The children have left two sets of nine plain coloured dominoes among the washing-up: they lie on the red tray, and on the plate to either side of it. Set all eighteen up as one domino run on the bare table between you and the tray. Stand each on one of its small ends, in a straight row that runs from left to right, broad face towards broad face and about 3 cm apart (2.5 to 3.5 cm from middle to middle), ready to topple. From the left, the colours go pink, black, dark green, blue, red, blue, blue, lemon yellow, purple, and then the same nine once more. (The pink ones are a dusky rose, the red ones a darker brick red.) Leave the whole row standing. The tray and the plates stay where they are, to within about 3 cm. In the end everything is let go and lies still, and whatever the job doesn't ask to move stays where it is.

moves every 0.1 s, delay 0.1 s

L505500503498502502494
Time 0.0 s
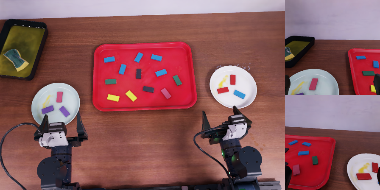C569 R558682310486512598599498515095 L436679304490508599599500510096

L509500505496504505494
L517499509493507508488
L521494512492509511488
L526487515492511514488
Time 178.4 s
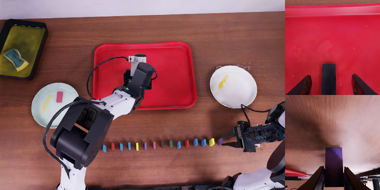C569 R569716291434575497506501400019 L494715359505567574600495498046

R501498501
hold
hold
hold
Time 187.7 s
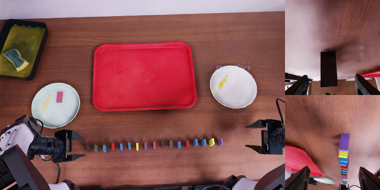C569 R584697291447583518494517402053 L445713285565575513490492599053

L486486507512509514500
L484488510512514516494
L480486517514516519494
L480486520515518520495
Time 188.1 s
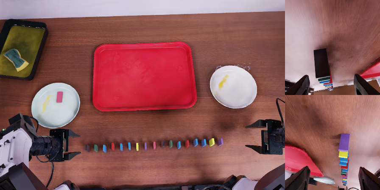C569 R584697291447583518494517402053 L442710287557581517498481598048

L481487521516518521500
L481489523516519521500
L480489524516519521500
L480489526516519521500
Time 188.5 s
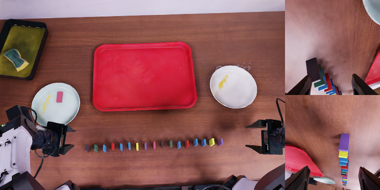C569 R584697291447583518494517402053 L437708292545587520518470594046

L481488526516518522500
L482488526516518522500
L482488526516518522500
L482488527515518522500
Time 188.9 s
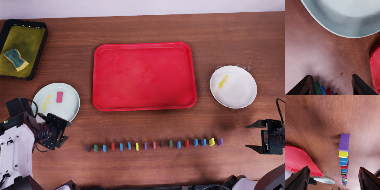C569 R584697291447583518494517402053 L432707299533591526538462584046

L483488527515519522500
L483488528515519522500
L483488528515519522500
L484489528515518522500
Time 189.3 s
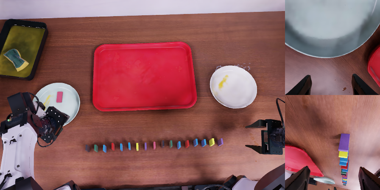C569 R584697291447583518494517402053 L428706307521591535557459571046

L485491526514518521500
L487494524513518521500
L489498521511518521500
L491504518510519521500
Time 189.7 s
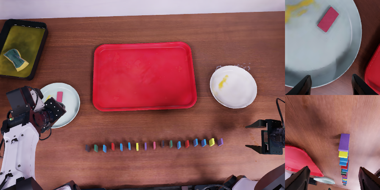C569 R584697291447583518494517402053 L422703318508586551577462552046

L492509516508518520500
L492511515508518520500
L493511516508518520500
L494512515508518520500
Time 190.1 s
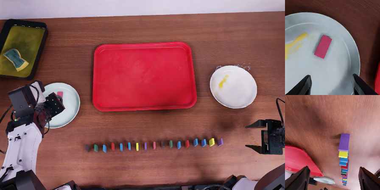C569 R584697291447583518494517402053 L418704325501579561588470537046

L494514515507518520500
L495516513507517520500
L496517510506516519500
L499515505504513515500
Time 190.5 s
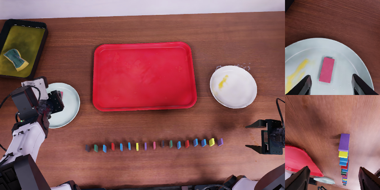C569 R584697291447583518494517402053 L416707332497571570597485520046

L500515502503512512500
L501513502503510511500
L501513501503510510500
L501511499501508507500
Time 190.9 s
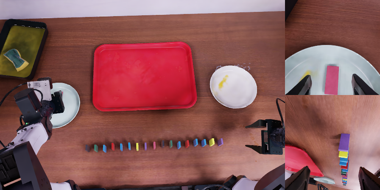C569 R584697291447583518494517402053 L415711334496566575599495510046

L502510498500506506500
L502510499501505505500
L502511499501505504500
L502511497500504503500
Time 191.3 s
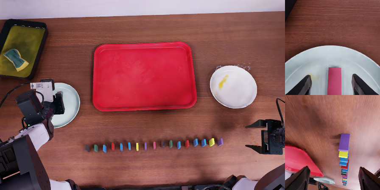C569 R584697291447583518494517402053 L415714334496565576600499506046

L502507497500503503500
L502503498500503502500
L502503498500502502500
L501503498
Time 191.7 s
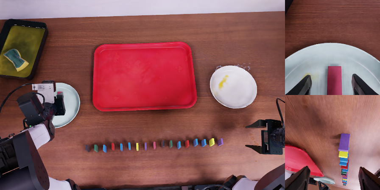C569 R584697291447583518494517402053 L415714334496564576600500505046

L501503497
L501502498
hold
hold
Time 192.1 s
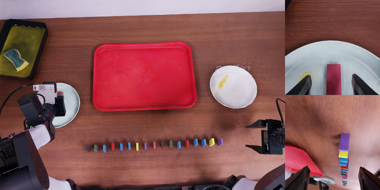C569 R584697291447583518494517402053 L415715334497565576600501504046

hold
L501508498497500499500
L502516495495500498500
L502519494494500497500
